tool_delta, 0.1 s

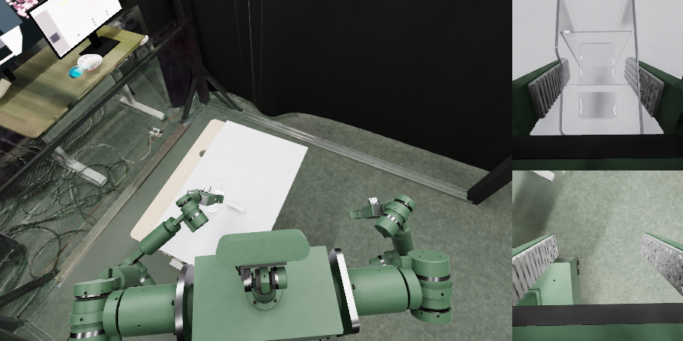R 407 1083 469, -1 95 30, 100 0 5, 85. L -214 1186 622, 15 85 50, 96 1 -29, 60. Camera 1265, -1 84 54, 100 2 0

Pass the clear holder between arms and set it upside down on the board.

R525474485504502502500 L516501477497501497486
